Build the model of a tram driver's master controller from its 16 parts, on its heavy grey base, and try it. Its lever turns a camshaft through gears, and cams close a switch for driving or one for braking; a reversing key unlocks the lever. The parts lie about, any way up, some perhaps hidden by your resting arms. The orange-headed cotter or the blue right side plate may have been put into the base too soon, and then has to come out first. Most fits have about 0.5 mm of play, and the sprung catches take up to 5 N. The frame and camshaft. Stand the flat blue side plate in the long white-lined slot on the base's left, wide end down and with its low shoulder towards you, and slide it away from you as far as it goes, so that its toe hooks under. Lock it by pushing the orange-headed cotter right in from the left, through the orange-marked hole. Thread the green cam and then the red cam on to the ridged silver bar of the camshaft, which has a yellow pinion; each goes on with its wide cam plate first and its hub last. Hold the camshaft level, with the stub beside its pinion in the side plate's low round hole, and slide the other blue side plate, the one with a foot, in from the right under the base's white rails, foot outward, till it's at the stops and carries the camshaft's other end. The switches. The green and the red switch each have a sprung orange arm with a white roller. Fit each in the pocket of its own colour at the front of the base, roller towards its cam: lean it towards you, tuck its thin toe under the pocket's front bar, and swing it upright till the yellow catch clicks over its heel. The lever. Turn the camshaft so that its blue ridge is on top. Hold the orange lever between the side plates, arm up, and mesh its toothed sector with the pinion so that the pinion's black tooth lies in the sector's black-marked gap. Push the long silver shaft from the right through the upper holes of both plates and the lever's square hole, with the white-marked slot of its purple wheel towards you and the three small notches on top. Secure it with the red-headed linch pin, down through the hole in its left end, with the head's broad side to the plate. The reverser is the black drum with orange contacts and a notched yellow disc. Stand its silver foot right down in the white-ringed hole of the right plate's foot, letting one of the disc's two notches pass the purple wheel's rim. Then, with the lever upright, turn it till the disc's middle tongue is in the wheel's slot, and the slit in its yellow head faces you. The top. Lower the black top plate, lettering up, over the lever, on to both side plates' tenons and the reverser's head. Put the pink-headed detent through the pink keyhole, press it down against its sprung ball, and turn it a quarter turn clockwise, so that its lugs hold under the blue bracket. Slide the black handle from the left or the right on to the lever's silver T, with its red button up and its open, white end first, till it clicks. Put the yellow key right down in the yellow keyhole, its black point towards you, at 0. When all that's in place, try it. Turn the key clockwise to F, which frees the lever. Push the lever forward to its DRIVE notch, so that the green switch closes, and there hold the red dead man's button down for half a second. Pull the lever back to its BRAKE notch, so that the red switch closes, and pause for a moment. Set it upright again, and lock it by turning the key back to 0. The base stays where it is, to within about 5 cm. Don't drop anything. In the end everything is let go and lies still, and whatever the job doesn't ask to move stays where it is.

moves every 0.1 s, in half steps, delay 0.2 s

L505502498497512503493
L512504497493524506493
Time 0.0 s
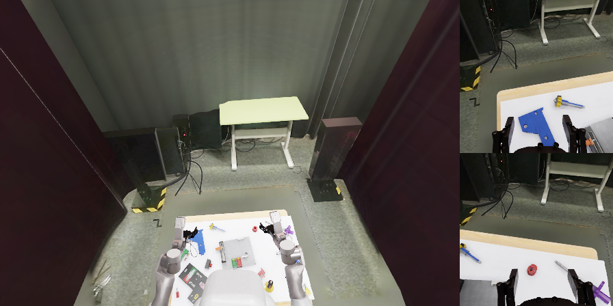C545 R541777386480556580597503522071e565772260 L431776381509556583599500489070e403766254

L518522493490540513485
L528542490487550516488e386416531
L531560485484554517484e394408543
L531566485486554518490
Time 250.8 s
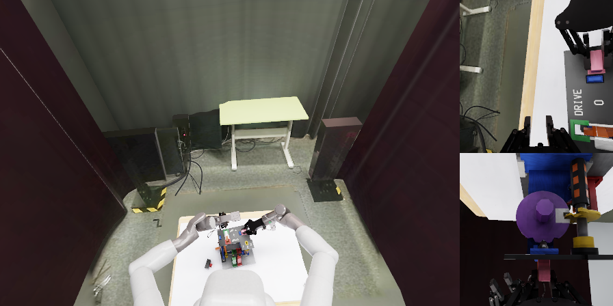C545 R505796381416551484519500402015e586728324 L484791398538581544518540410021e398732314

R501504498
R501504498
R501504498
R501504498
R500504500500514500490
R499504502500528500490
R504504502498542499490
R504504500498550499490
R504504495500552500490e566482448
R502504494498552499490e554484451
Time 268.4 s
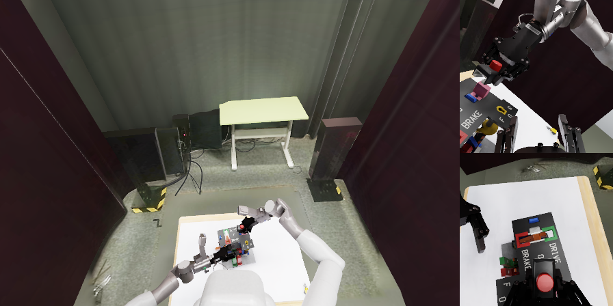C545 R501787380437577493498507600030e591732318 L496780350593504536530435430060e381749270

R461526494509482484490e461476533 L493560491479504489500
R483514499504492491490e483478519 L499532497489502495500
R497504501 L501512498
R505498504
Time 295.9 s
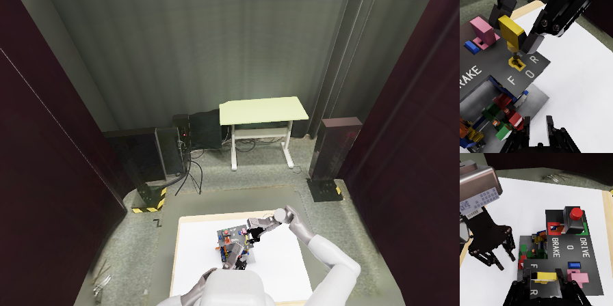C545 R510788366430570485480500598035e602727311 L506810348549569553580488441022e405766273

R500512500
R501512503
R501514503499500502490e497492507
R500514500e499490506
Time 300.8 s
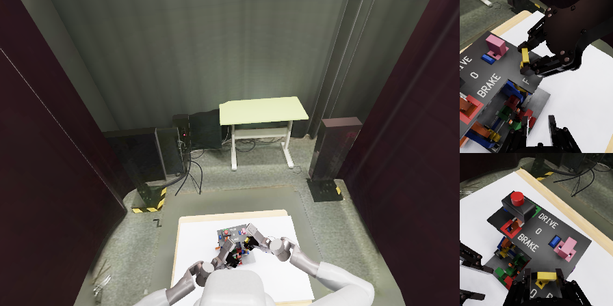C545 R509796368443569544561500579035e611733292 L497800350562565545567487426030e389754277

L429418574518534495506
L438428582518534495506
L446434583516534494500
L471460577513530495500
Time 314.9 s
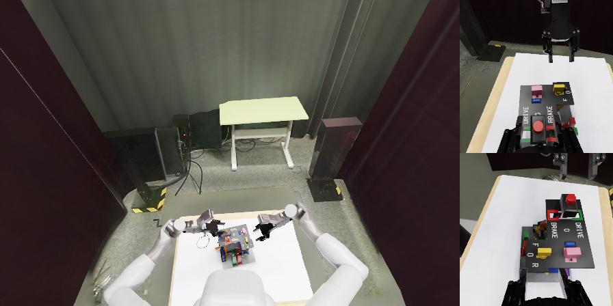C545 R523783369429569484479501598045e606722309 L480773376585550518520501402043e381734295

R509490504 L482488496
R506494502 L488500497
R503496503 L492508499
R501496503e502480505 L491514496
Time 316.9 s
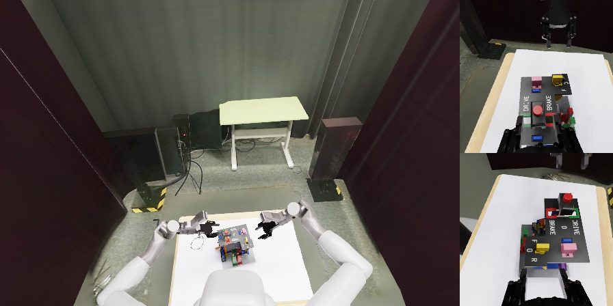C545 R526780370429569485479500598045e607717309 L474773375585550518520500402043e377732291

hold
hold
hold
hold
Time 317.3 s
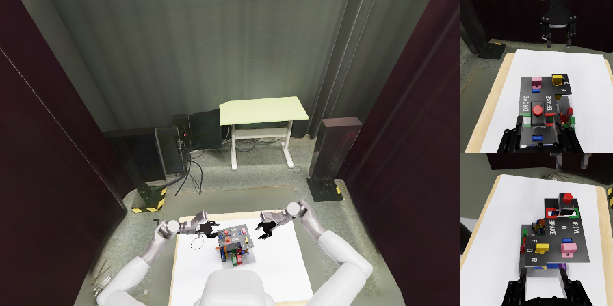C545 R526780370429569485479500598045e607717309 L474773375585550518520500402043e377732291

hold
hold
hold
hold
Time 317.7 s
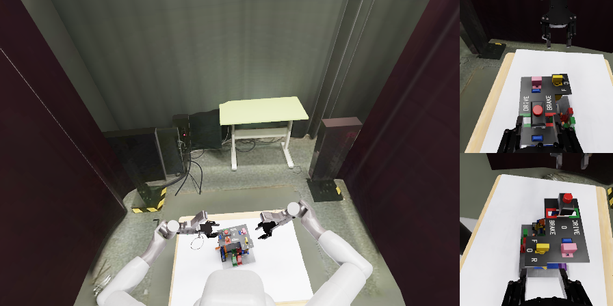C545 R526780370429569485479500598045e607717309 L474773375585550518520500402043e377732291

done
